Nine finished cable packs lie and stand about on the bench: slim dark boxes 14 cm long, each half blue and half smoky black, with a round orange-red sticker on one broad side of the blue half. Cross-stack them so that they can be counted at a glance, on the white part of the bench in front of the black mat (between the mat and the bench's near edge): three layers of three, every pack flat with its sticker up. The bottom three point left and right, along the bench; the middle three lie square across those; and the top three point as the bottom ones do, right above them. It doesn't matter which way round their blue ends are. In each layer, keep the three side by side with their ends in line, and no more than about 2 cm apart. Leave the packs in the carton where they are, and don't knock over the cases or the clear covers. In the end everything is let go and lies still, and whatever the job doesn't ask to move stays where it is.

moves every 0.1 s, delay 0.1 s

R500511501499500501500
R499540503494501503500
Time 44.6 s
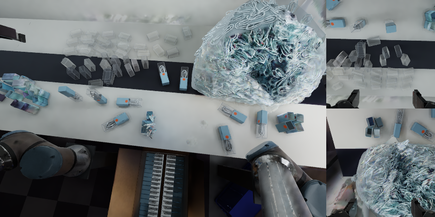C571 R637586309506588547401499513088 L371587339505588548401500510088

R495583505488501506500
R485631502481502508500
R485615500484502506500
R472644490479502506500
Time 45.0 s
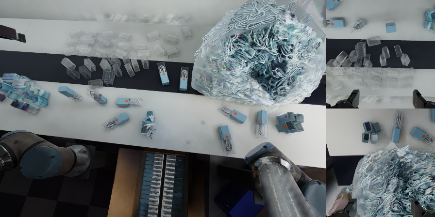C571 R637602310502592540401496514088 L371587339505588548401500510088

R476609489484501504500
R463634475480501504500
R470601477484501502500
R459622461480501501500
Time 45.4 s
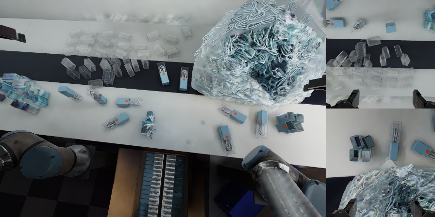C571 R630632307499597526401495516088 L371587339505588548401500510088

R467591467485501500500
R460603453483501499500
R459598446483500498500
R463585449485500498500
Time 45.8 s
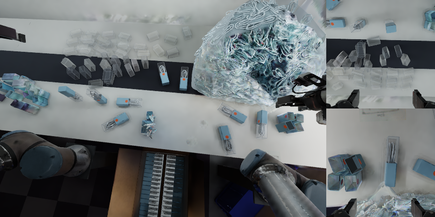C571 R622658299499599511402497517088 L371587339505588548401500510088

R473561460489500498500
R483537474493500499500
R491520485496500499500
R496509493
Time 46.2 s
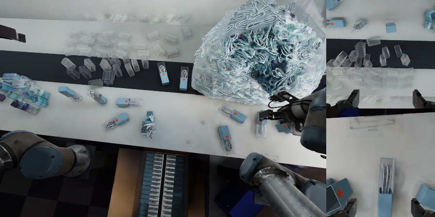C571 R615674289500600501402500518088 L371587339505588548401500510088

R498504497
R499502498
hold
hold
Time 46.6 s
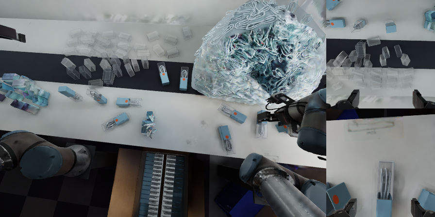C571 R614676288500600500402500518088 L371587339505588548401500510088

hold
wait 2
R499505504500505501464
R499510506500509501464
R498514509500513500464
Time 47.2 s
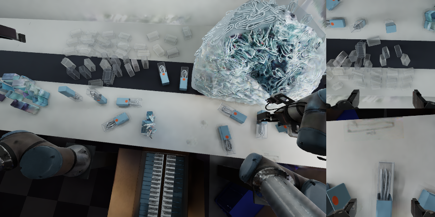C571 R614676288500600500402500519088 L371587339505588548401500510088

R498519507500511500490
R498521505500508500474
R499518503500505500491
R499516501
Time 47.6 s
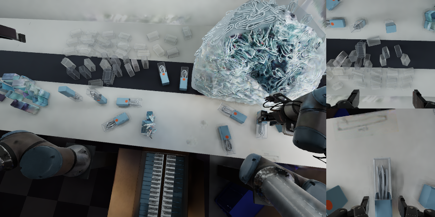C571 R613680289500600500404500527051 L371587339505588548401500510088

R499514500
R499510500
R500506500
R500503500500500500465
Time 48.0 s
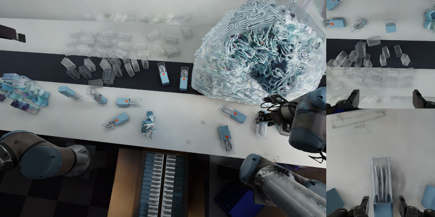C571 R613684289500600500404500529051 L371587339505588548401500510088

R500501500500500500465
R500500500500500500465
hold
R500499500500500500475
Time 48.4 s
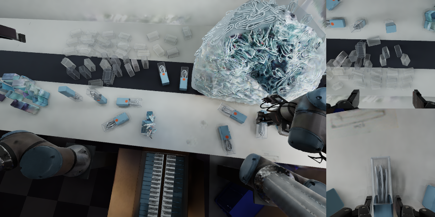C571 R613684290500600500404500529036 L371587339505588548401500510088

R500499500500500500486
R500499500500500500486
R500499500500500500486
R500492501
R500485501
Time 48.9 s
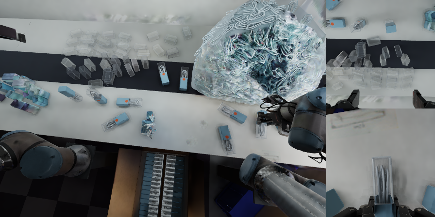C571 R613684289500600500404500529031 L371587339505588548401500510088

R500468501
R500454501
R500443501
R500437500
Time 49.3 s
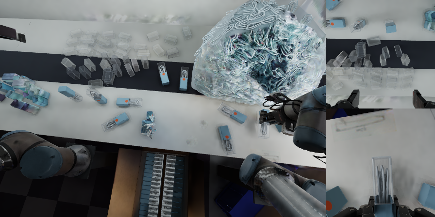C571 R613678290500600500404500529031 L371587339505588548401500510088

R500444500
R500453500
R500468500
R500480500
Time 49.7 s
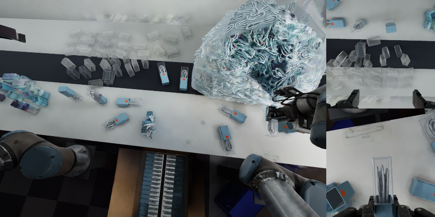C571 R613663290500600500404500529031 L371587339505588548401500510088

R500489500
R500494500
R500497500
hold
